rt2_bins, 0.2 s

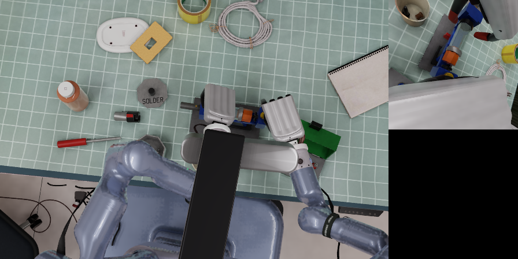R 429 -140 166, 26 41 -87, 83 37 42, 0, tips -11 85 138, -27 100 135, -27 76 81, -46 82 80, -64 89 75. L 426 -29 147, 8 -17 -98, 100 -2 9, 46, tips 14 60 145, 28 122 143, 26 80 79, 43 82 74, 61 89 69. Camera 141 7 1386, 18 2 -98, 13 -99 0

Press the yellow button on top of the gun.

0 128 128 121 128 128 128 255 128 128 128 128 128 128 128 128 128 128 128 128 128 128 128 127 150 145 121 149 122 121 128 128 128 128 128 128 128 128 128 128 128 128 128 128 128
